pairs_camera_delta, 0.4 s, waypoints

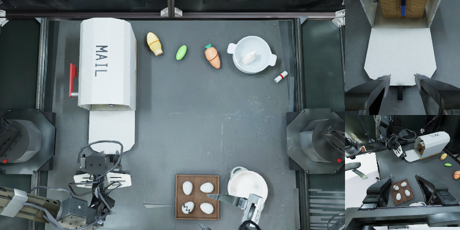R 81 221 587, -82 -23 52, 34 -93 12, 61. L -191 118 776, -1 -62 79, 100 -1 0, 35. Camera 851, 1 -11 -99

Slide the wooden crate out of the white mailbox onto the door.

R: position x=+0 y=+0 z=+0 | L: position x=+7 y=-85 z=-1 rotation rx=+12.4 ry=-0.6 rz=+0.2 grip=+1
